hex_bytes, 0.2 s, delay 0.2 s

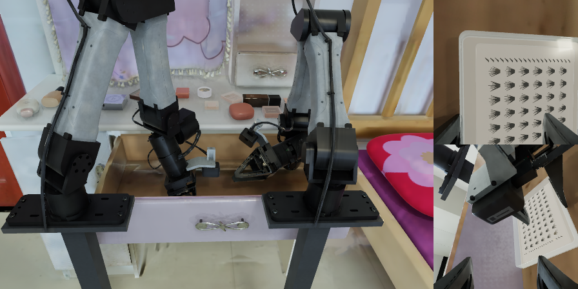R 66 461 574, -89 26 -37, -3 78 62, 50. L -48 539 563, 39 90 -20, 6 -24 -97, 60. Camera 413, 1 55 84, 100 -3 0

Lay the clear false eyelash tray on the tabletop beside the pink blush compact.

8028068048008008007E17F48187FF8107E47FF646
